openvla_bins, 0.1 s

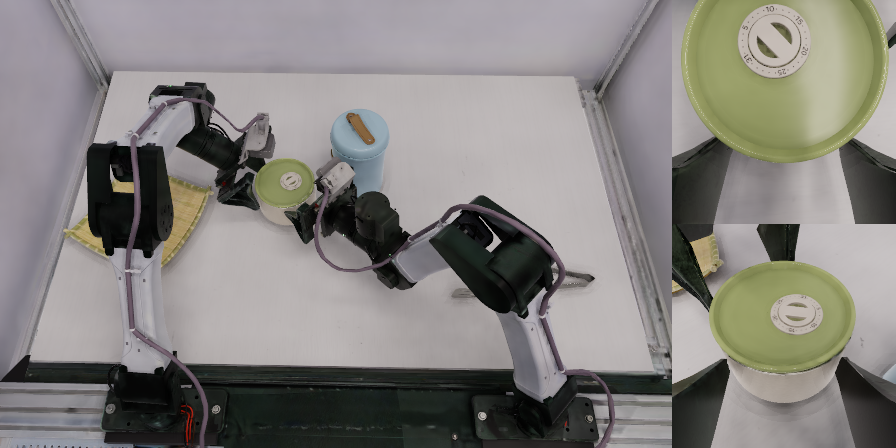R -58 -46 1024, -73 -53 43, 68 -64 37, 79. L -146 -75 1056, 78 40 48, -11 84 -53, 78. Camera 945, 0 -50 -87

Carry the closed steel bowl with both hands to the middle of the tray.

127 127 126 127 129 128 220 126 126 125 128 128 128 220
